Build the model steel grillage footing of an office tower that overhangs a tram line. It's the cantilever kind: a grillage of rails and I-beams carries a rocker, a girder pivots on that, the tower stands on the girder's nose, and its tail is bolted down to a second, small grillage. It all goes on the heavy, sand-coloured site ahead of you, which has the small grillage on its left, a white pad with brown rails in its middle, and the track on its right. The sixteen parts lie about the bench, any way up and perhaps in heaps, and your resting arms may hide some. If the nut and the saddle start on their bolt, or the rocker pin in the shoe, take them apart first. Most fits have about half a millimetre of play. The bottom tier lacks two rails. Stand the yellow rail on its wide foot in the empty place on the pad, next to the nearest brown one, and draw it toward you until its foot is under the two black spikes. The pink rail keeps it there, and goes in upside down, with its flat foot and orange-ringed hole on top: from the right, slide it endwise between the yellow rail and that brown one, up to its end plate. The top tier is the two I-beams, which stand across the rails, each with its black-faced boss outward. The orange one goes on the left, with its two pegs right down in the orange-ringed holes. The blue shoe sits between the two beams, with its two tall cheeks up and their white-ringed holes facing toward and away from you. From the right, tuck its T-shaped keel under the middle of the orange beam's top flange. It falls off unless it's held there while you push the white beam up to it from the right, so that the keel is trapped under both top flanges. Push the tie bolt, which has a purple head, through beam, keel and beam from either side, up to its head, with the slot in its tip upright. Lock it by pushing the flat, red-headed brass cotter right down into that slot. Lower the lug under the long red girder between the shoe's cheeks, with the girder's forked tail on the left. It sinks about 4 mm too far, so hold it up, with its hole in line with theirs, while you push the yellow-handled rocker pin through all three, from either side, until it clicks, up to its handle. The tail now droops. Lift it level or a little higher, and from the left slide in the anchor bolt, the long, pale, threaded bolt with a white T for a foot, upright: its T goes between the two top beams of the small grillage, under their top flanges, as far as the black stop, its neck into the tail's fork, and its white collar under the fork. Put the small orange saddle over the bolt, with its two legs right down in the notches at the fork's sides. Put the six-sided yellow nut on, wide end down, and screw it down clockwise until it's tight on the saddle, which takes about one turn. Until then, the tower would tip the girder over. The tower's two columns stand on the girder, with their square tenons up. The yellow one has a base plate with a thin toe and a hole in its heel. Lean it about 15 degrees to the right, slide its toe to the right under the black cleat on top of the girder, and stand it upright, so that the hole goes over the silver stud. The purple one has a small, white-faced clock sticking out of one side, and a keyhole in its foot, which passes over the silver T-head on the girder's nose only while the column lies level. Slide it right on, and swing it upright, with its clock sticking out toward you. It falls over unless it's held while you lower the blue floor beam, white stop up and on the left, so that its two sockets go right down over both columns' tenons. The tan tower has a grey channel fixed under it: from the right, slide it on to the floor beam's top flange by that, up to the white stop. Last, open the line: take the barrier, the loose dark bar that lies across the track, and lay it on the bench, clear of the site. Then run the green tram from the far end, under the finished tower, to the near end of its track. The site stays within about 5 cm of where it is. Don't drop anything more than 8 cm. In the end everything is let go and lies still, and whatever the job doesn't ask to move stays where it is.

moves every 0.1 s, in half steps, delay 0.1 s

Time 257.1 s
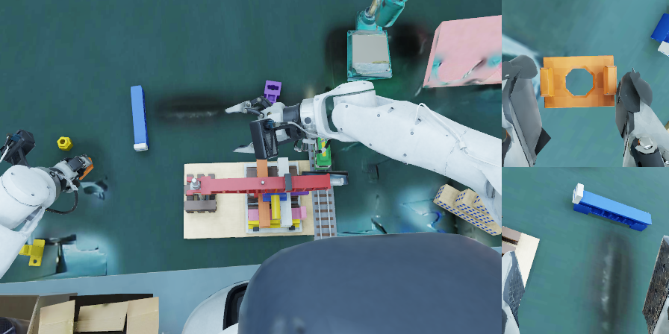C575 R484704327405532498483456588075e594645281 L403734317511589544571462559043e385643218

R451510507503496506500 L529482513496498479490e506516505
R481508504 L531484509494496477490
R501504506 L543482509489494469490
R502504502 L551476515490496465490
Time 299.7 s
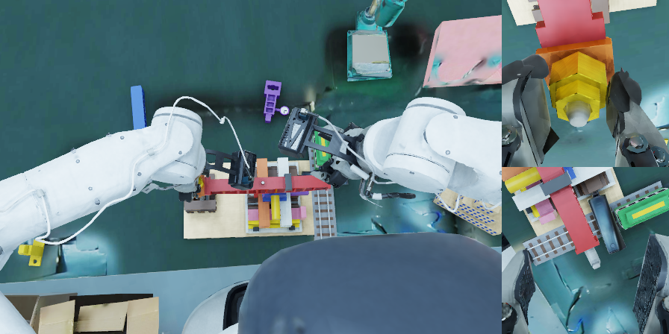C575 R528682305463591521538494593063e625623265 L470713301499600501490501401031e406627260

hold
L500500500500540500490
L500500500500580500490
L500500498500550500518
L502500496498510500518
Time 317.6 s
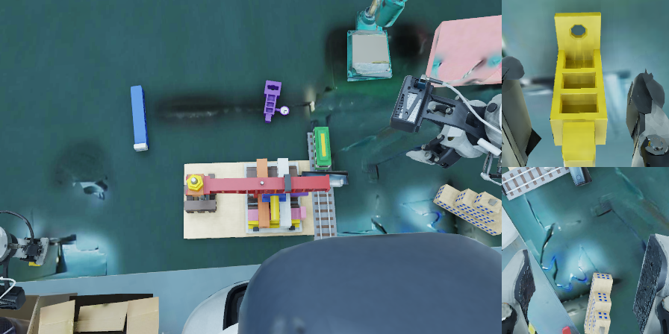C575 R563662308463591521538494593063e640615240 L371753270500600501400500507056e391617243

L500514502
L500512502
L500510502
L500510500
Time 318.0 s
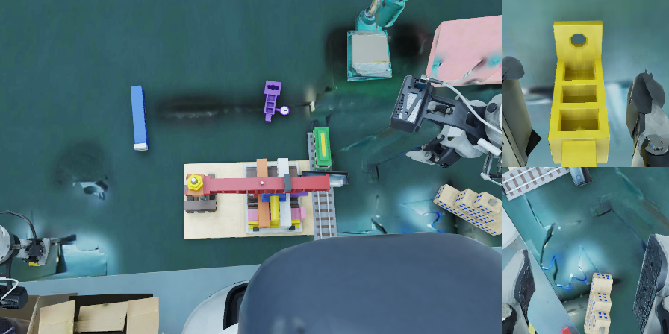C575 R563662308463591521538494593063e640615240 L371756270500600501400500507056e392620244

L500506500
hold
L500500502500500500460
L500500502500500500460
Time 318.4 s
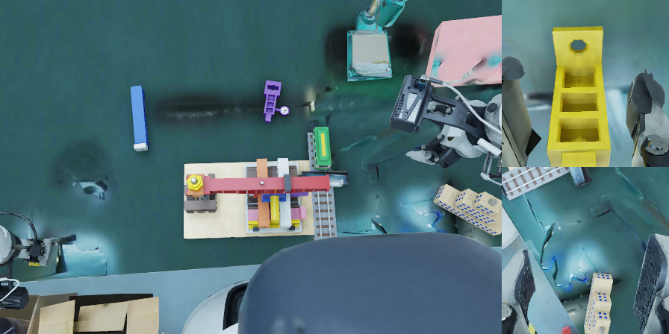C575 R563662308463591521538494593063e640615240 L371756270500600501400500507042e392620244

L500500502500500500460
L500500502500500500473
L500500500500500500473
L500500500500500500473
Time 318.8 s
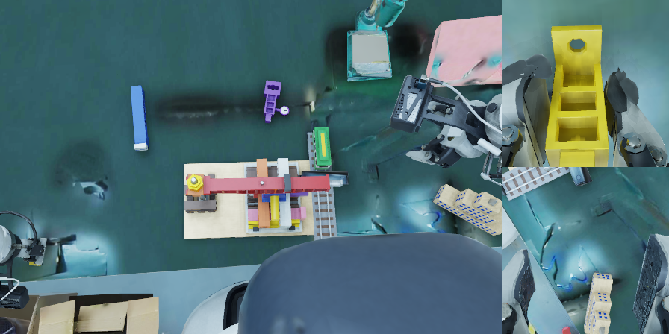C575 R563662308463591521538494593063e640615240 L371756271500600501400500507028e392619244

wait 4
L500480500
L500460500
L508436503500502500490
L517420506
L543412515500512502490
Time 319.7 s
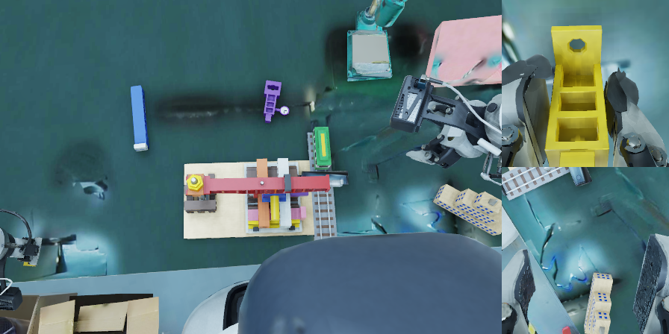C575 R563662308463591521538494593063e640615240 L372747270500600500400500508028e391612241

L562412519500522504490
L578416522500524502490
L580422521498524502490e550420521
L584430521498526504490e561424531
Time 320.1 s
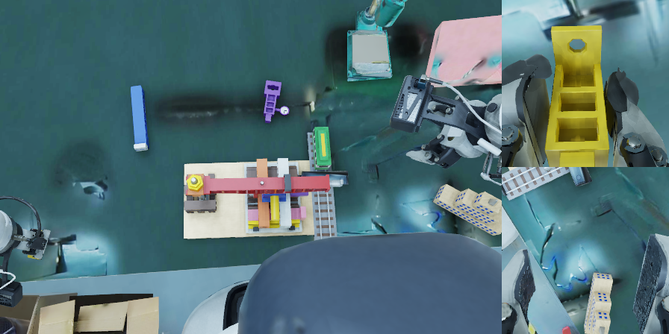C575 R563662308463591521538494593063e640615240 L385730274498600499402498522028e395596239

L584434519495528506490
L577448514496524504490
L569458517500522502490
L565464515498520502490
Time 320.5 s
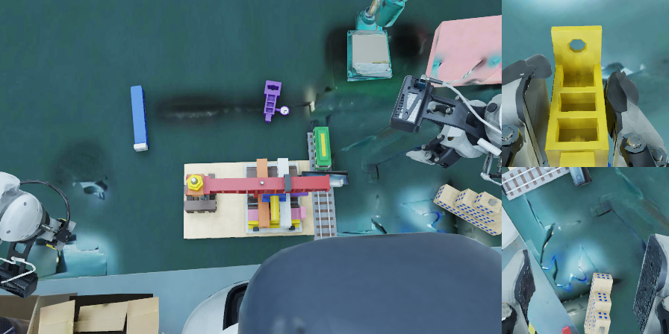C575 R563662308463591521538494593063e640615240 L403718278495600497409497540028e406584244

L539476510498512502490e535476514
L539480512500512502490e537478516
L551476511498518504490
L565470515498522504490
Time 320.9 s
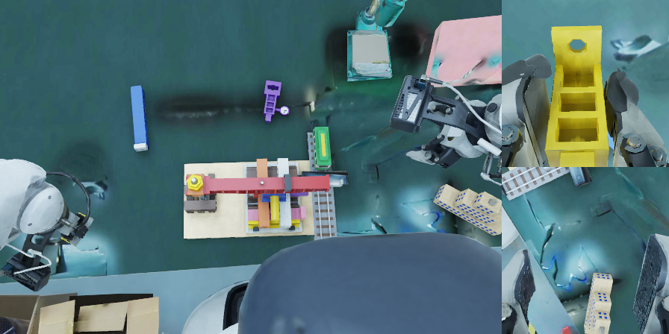C575 R563662308463591521538494593063e640615240 L411713280493600496413496549028e412579246

L541480510500512502490
L541482508500512502490
L555478512498518504490
L569474517498522504490
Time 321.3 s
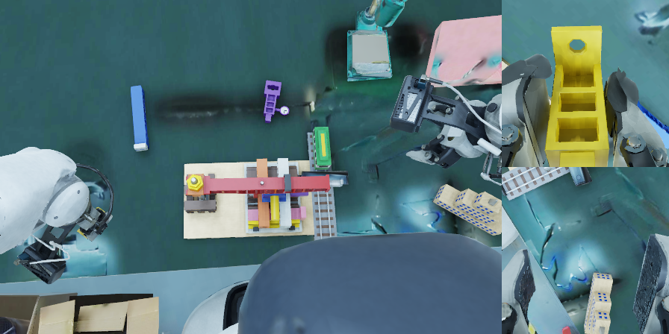C575 R563662308463591521538494593063e640615240 L423708282491599495420495560028e419576248

L541484510498514502490
L541486510498514502490
L555482512498518504490
L569478517498520504490
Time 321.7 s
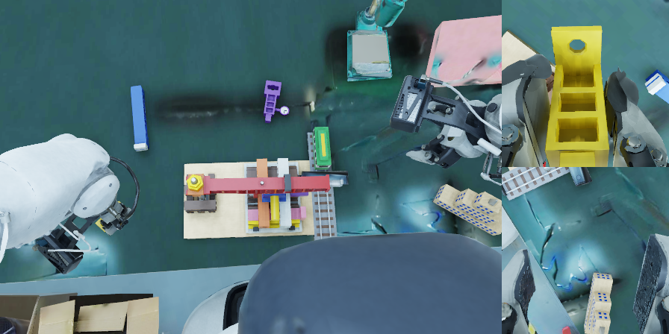C575 R563662308463591521538494593063e640615240 L433705285488599495428495569028e425574250

L541488508498512502490
L541488512500514502490
L555484514498518502490
L571480517498522502490
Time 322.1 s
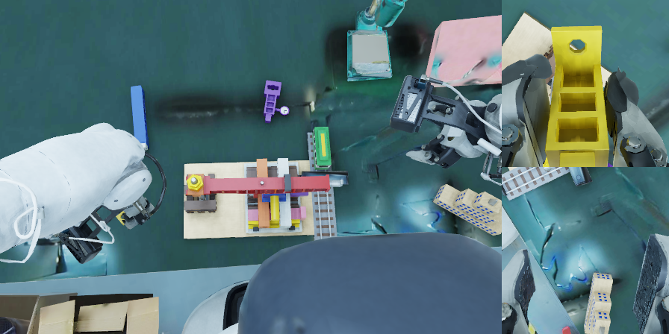C575 R563662308463591521538494593063e640615240 L442702287486599495435495575028e431573252

L541488510500514502490
L541488510500514502490
L557486514498518504490
L570484519498522504490
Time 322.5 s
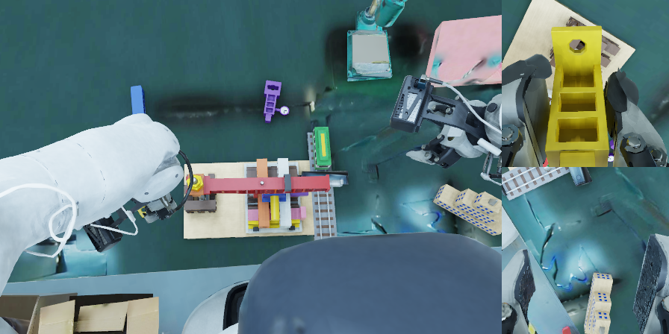C575 R563662308463591521538494593063e640615240 L453699289484599495444495583028e438572254

L543490513498512502490
L543492511500512502490
L557492514498518504490
L571490517498522504490
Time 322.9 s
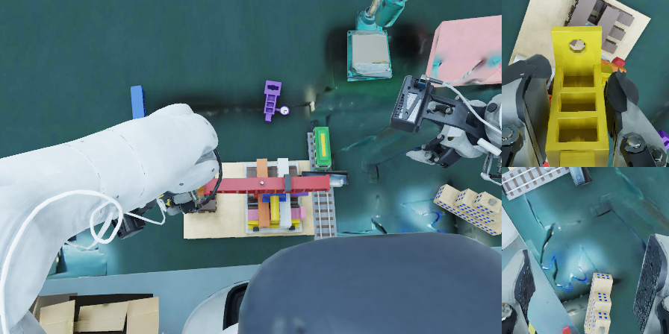C575 R563662308463591521538494593063e640615240 L466696292481598495456496590028e446572256

L543494513500514502490
L543498511498514502490
L557500514498518504490
L573500518498522502490
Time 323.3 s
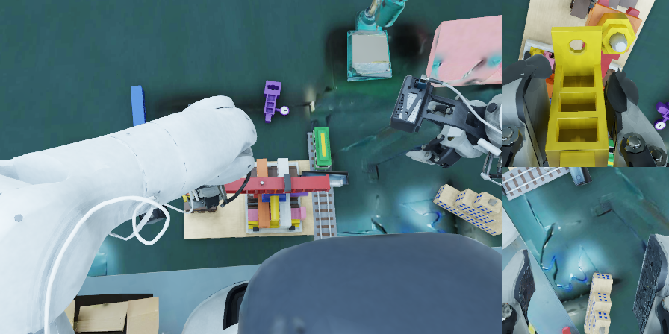C575 R563662308463591521538494593063e640615240 L475695295479598496466496594028e453574258

L545500511498512500490e521516512
L543506513500512502490
L557512514498518504490
L571514515498522504490
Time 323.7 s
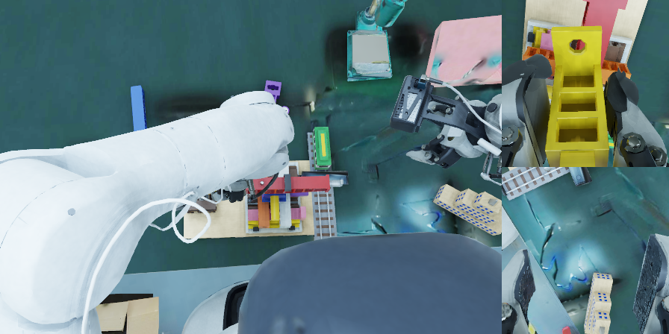C575 R563662308463591521538494593063e640615240 L486696298477597497477497597028e459578261

L543508511500512502490
L541518510498514502490e512534521
L549526513498518502490e515548528
L555532508496516500490
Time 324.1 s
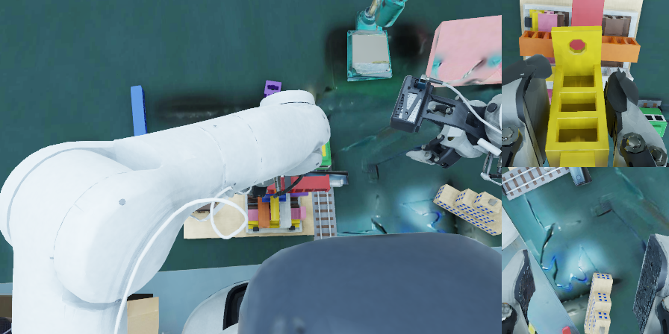C575 R563662308463591521538494593063e640615240 L496699301475597499489498599028e466584265

L540522506498512502490
L524524505500506502490
L516526504e494538521
L510526503e484540522
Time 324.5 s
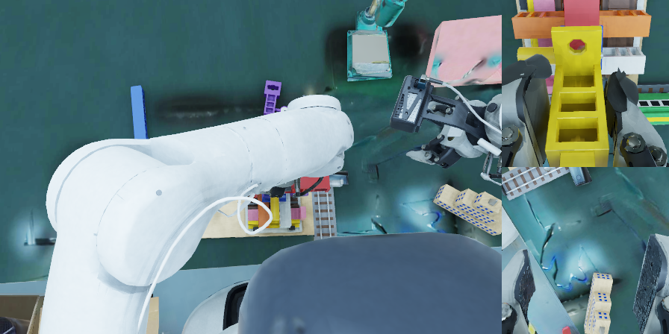C575 R563662308463591521538494593063e640615240 L503705302473596501497498600028e471592268

L512522499
L508518501498502500490
L504514502
L502514500e493518509
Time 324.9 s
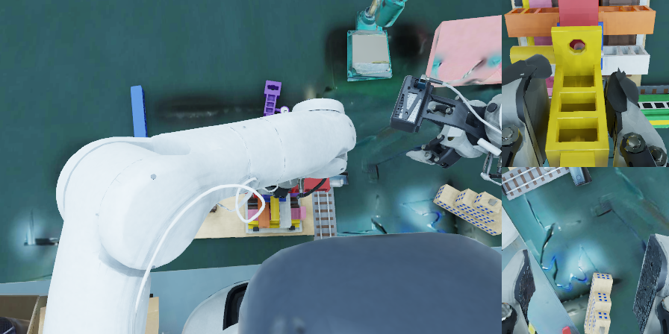C575 R563662308463591521538494593063e640615240 L505708302474597499498500600028e470597271

L504512502e491520509
L506512499
L504508502
L502504502
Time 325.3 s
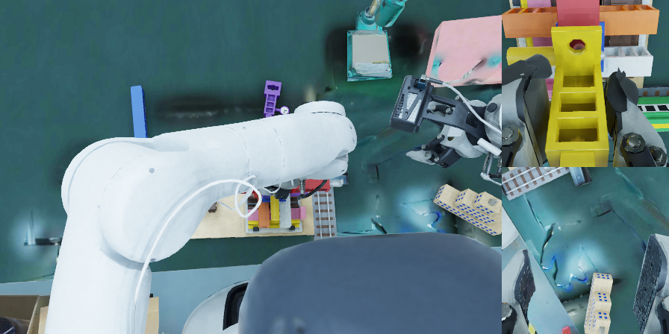C575 R563662308463591521538494593063e640615240 L506711302474597499498500600028e469600272

hold
hold
hold
L500504500500500500505
L502506500
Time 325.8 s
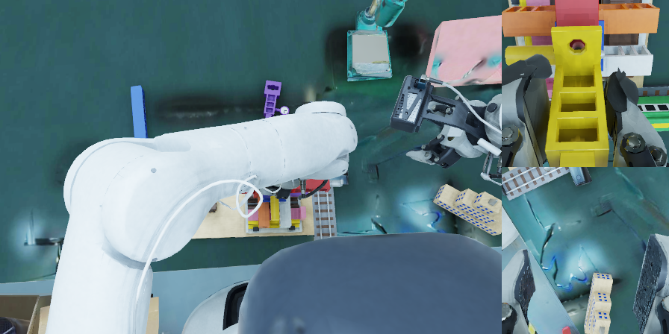C575 R563662308463591521538494593063e640615240 L506711302474597499498500600028e469601272

L506508501
L508506501
L504504500
hold
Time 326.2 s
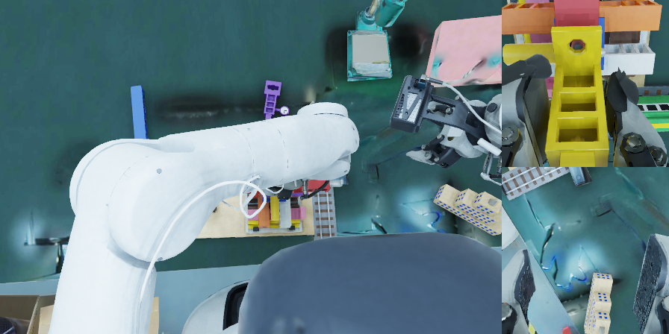C575 R563662308463591521538494593063e640615240 L507712302474597499498500600028e470602272

L502502500502500496500
L504502500501500490500
L504502498499500488500e473498505
L506502499499500490500
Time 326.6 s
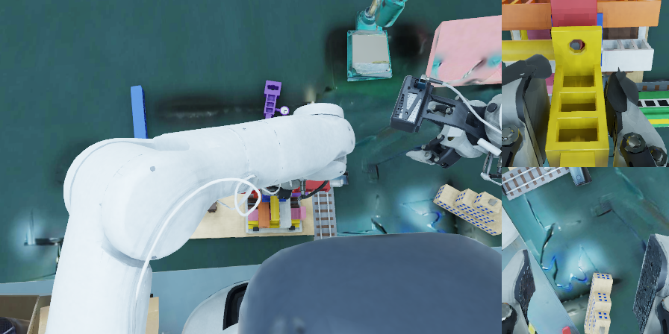C575 R563662308463591521538494593063e640615240 L508713303478598500498499600028e468601273

L508502497499500490500
L510502497501500488500
L510502497501500490500
L510500497
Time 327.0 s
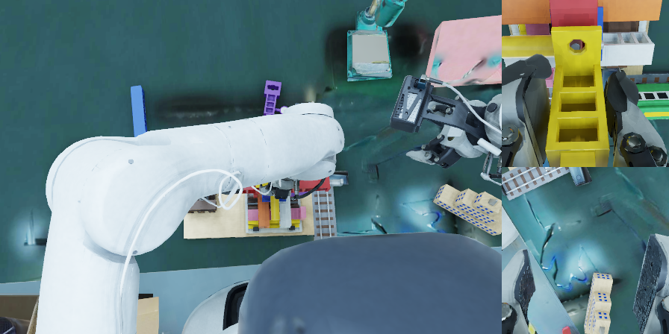C575 R563662308463591521538494593063e640615240 L508713303483599500498499600028e465601273

L510500497
L508500497
L508500499
L508500499
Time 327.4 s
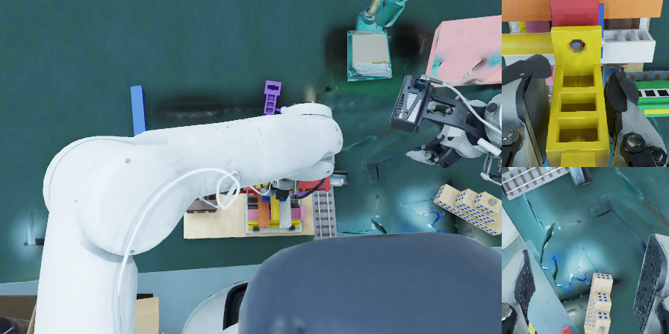C575 R563662308463591521538494593063e640615240 L508713303485599500498499600028e464601273

L504500498
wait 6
L502500498500500496500
L504500498501500490500
L502502498501500488500
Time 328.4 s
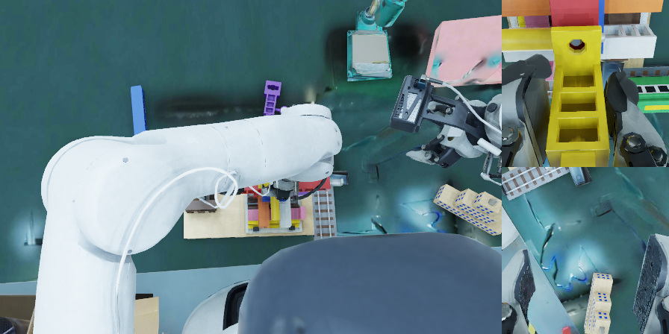C575 R563662308463591521538494593063e640615240 L509714303487599501498499600028e463600273

L502502498501500488500e492482495
L502502498499500488500e499480494
L502502500499500488500
L502502500499500488500
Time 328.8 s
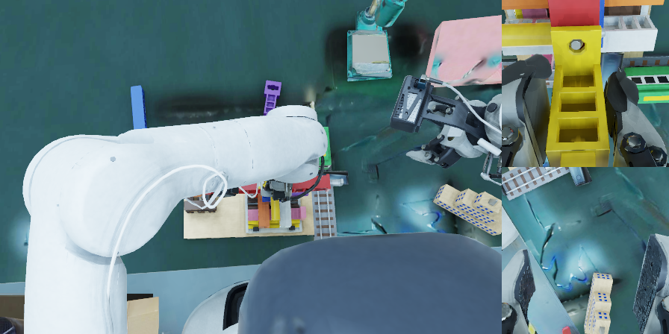C575 R563662308463591521538494593063e640615240 L509714302497600501498499600028e460598273

L500502498499500488500
L500502498501500492500e505486494
Le513486493
hold
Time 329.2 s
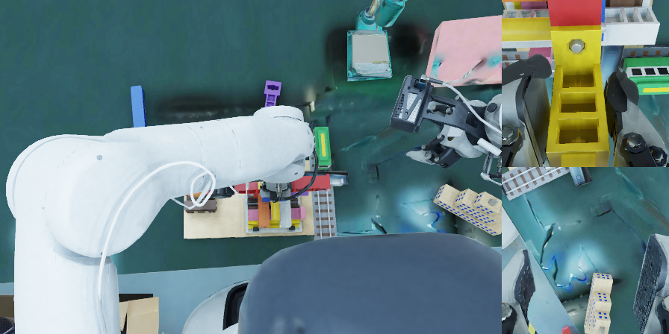C575 R563662308463591521538494593063e640615240 L509715302502600502497498600028e458596272

hold
hold
L502500500500500500514
L502500500500500500514
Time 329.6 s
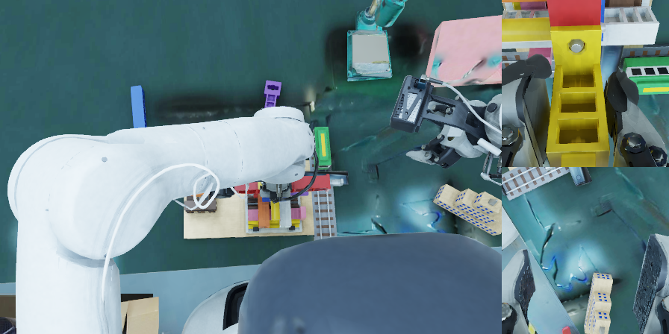C575 R563662308463591521538494593063e640615240 L509715302502600502498498600030e459596272

L498500502500500500510
hold
hold
hold
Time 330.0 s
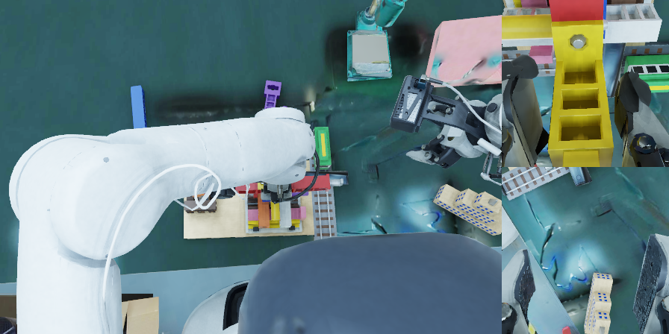C575 R563662308463591521538494593063e641618237 L509715302502600502498499600041e459595272

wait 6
R521522494504504504505 L500490500
R541542490509508509505 L500482500
R548554483509508511500 L502476498
R546552481509508509500 L502472498e512470485
R548552483507508507500 L502468498e514466483
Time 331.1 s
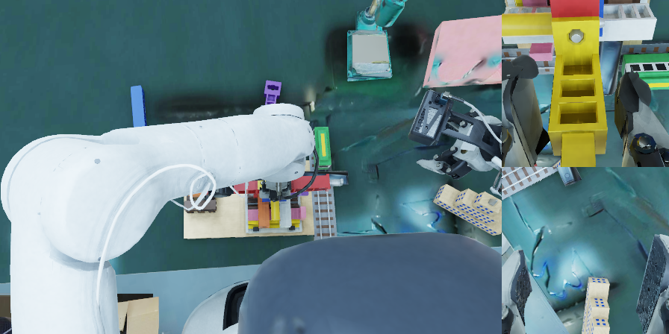C575 R571669307459587529542490590067e644626228 L509711302502600501497499600041e459593271

R548552483507508509500 L500466502
R548552483505508507500 L500460500
R548554481504506504500 L502452498
R548552483506506505500 L502448500
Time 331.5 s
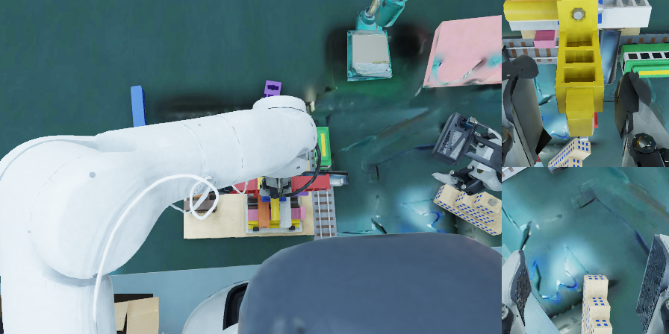C575 R581679304458583536547486587067e645637213 L509704302502600501497499600041e459588268

R548552483504506504500 L504468500
R546552483502504504500e490512447 L504488500
R550554485502506502500e491504451 L502498496
R556554484 L502498496e513492493
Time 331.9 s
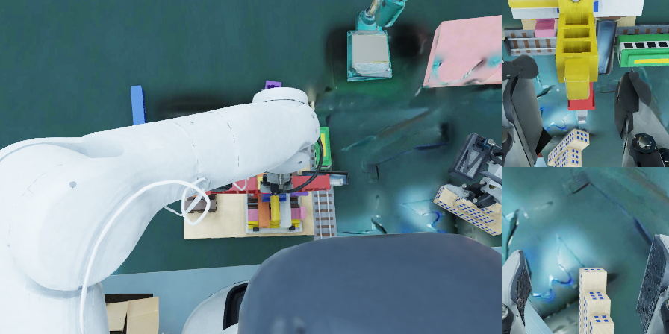C575 R591690302457580541550484585067e643643202 L509699302502600502497498600041e458584266

R554552484 Le513492493
R552554485500504502500
R552554485498504502500
R552554483e499486486
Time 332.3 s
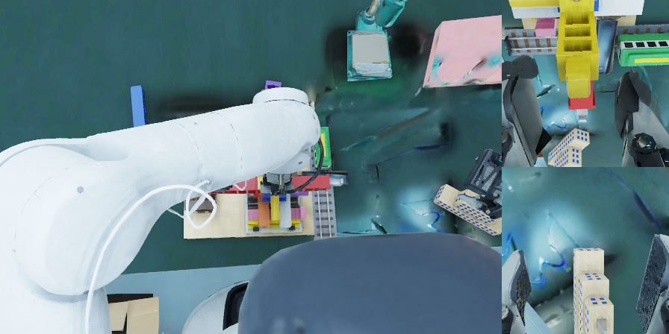C575 R602700299457580542551483584067e641645195 L509699302502600502497498600041e459583266

R552550485496504500500e503478492
R554554482490502497500
R552552485492500499500
R552554485492502499500
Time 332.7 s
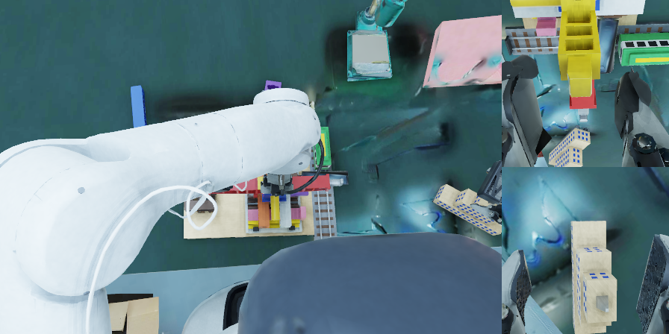C575 R613712296458582539552486584067e642642194 L509699302502600502498498600041e460583265

R552552485490502499500e510474519
R550552485490500499500e515464530
R550550483488500499500
R535534488492500499500
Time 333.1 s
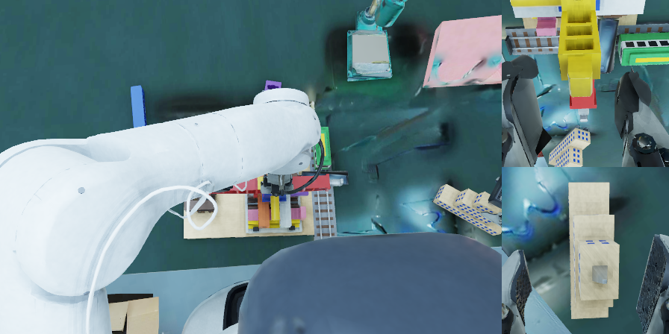C575 R623721293458584534552492585067e643639198 L509699302502600502498498600041e460583265

R527528491492500499500
R525526491492500499500e507480527
R525524493492500499500e507478527
R521522492494500499500
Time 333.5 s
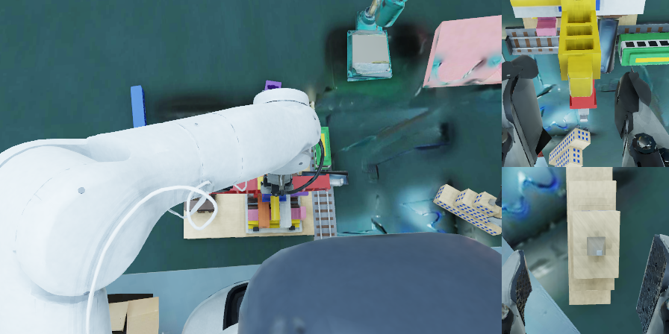C575 R628726292458586530552496585067e644636202 L509699302502600502498498600041e460583265

R517516494496502500500
R515514494
R513512495496500500500e504488517
R511512495e504486519
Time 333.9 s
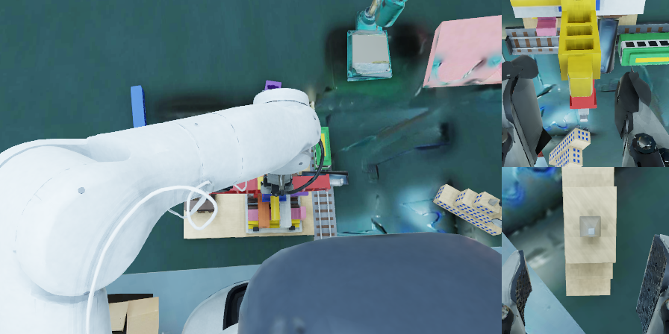C575 R631729291458586528552498585067e645635205 L509699302502600502498498600041e460583265

R511512495496500500500
R513512495
R508506497
R504506496
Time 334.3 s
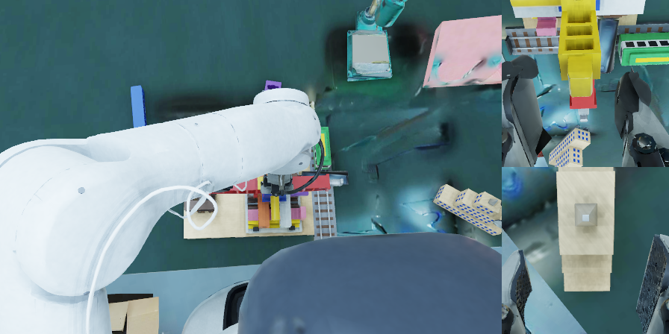C575 R632731291458587527552499585067e645634208 L509699302502600502498498600041e460583265

R502504496
R502502496
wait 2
R496510502
R492520503
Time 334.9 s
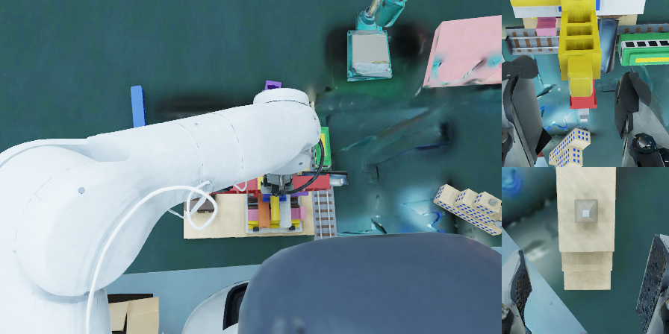C575 R632731290458587527552499585067e645634208 L509699302502600502498498600041e460583265

R489526505
R489526505496500500500
R487528505
R489528507
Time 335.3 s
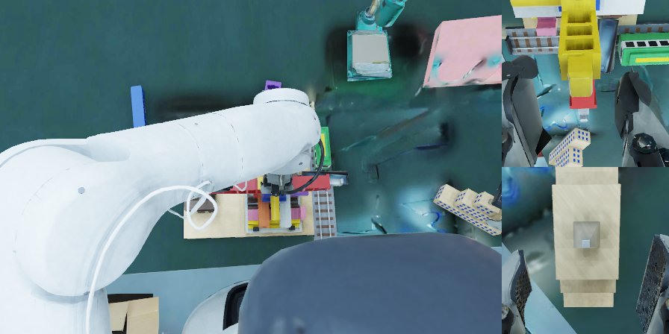C575 R630736292458587526552500585067e646634212 L509699302502600502498498600041e460583265

R490526503
R492522503
R496514502
R496510502
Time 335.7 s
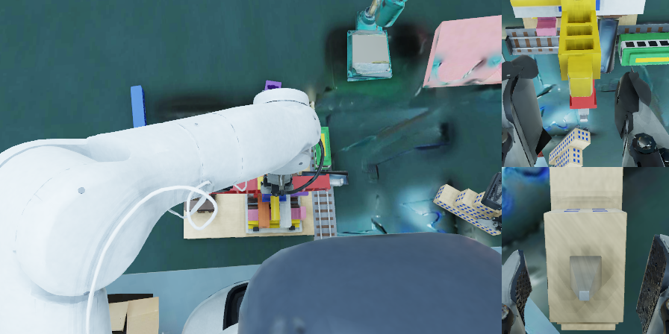C575 R628740293458587526552500585067e646634217 L509699302502600502498498600041e460583265

R496512504
R494514501
R496512500
R498510502
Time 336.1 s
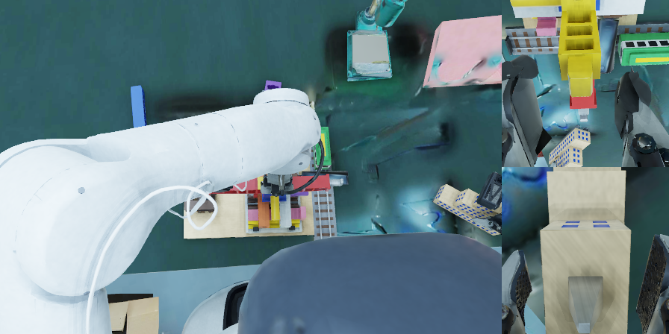C575 R627742294458587526552500585067e646634219 L509699302502600502498498600041e460583265

R498510502
R498506500
hold
R502500500500500500460
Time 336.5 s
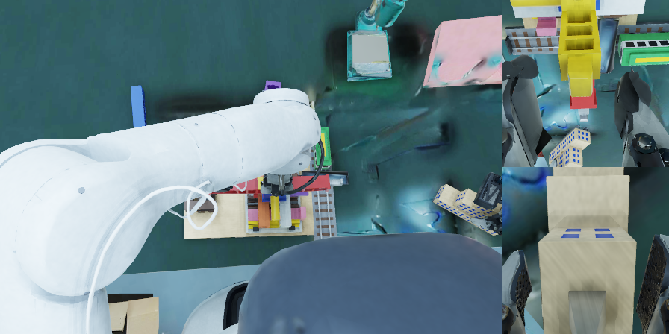C575 R626743294458587525552500585067e645634221 L509699302502600502498498600041e460583265

R502500500500500500460
R500502500500500500460
R500502500500500500462
R500502500500500500462
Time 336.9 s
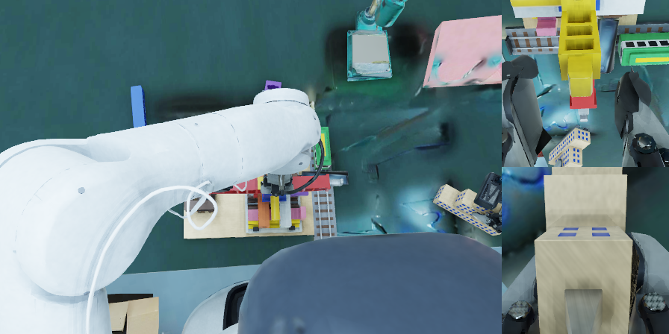C575 R626743294458587526552500585039e646634220 L509699302502600502498498600041e460583265

R500502500500500500462
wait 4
R502480498
R504460496
R487438525
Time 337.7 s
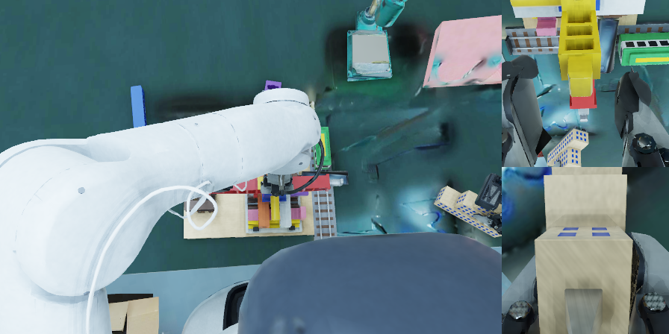C575 R627742293458588524552501585039e646634219 L509699302502600502498498600041e460583265

R473428547
R459448562
R457478566
R453494563
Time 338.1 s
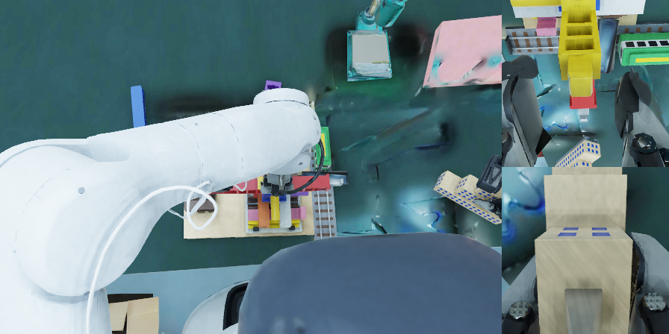C575 R622732301458587525553501585039e646633219 L509699302502600502498498600041e460583265

R472496541
R474500537500496500490
R468500551
R455498562
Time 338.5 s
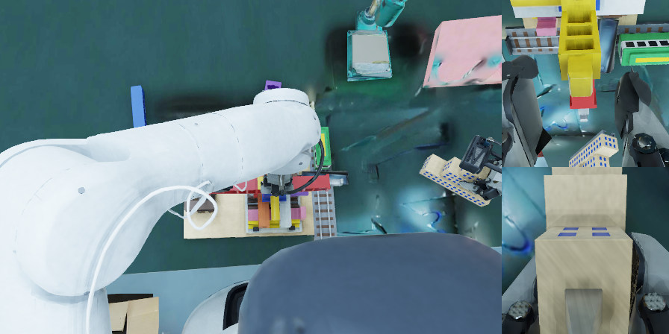C575 R613732313457587525551501586039e644633230 L509699302502600502498498600041e460583265

R472500537
R474500537e488512533
R468500553e483514544
R453496563
